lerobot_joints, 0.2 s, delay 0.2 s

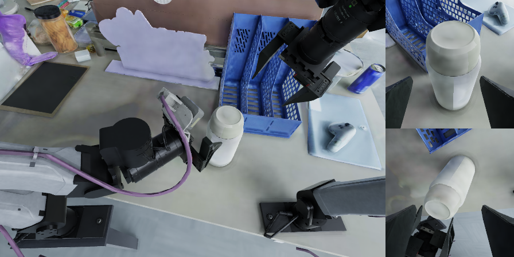R joints 19 78 94 -86 -1 62, 223 -195 264, 32 13 -94, -62 -72 -31, 86. L joints -75 74 28 41 -22 -1, 164 -49 179, 60 -79 -8, -80 -60 -1, 87. Camera -85 -5 555, 56 -3 -83, -3 -100 2
{"right_j1.pos": 19.4, "right_j2.pos": 77.7, "right_j3.pos": 94.1, "right_j4.pos": -86.5, "right_j5.pos": -0.8, "right_j6.pos": 62.1, "right_grip.pos": 99, "left_j1.pos": -74.6, "left_j2.pos": 73.7, "left_j3.pos": 28.1, "left_j4.pos": 41.0, "left_j5.pos": -21.7, "left_j6.pos": -0.8, "left_grip.pos": 100}

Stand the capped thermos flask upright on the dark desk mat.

{"right_j1.pos": 6.2, "right_j2.pos": 71.2, "right_j3.pos": 92.6, "right_j4.pos": -81.8, "right_j5.pos": -2.2, "right_j6.pos": 54.6, "right_grip.pos": 100, "left_j1.pos": -73.6, "left_j2.pos": 73.3, "left_j3.pos": 30.6, "left_j4.pos": 36.8, "left_j5.pos": -16.8, "left_j6.pos": -1.3, "left_grip.pos": 100}
